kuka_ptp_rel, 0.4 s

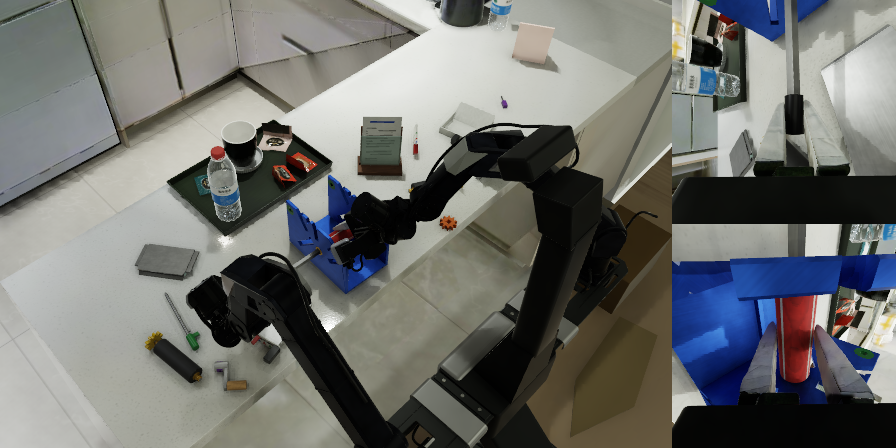R joints 49 137 -80 -11 -30 -55, 416 21 72, 74 14 -66, 67 -3 74, 36. L joints 4 129 -50 -29 -49 98, 425 242 72, 46 -72 -52, -73 2 -68, 17. Camera -235 649 1148, 48 -45 -75, -69 -73 0

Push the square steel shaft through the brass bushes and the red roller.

R: GRIP(22.1)
L: PTP_REL {A1 -0.04, A2 -0.03, A3 0.10, A4 -0.17, A5 -0.14, A6 0.16}
L: GRIP(2.6)
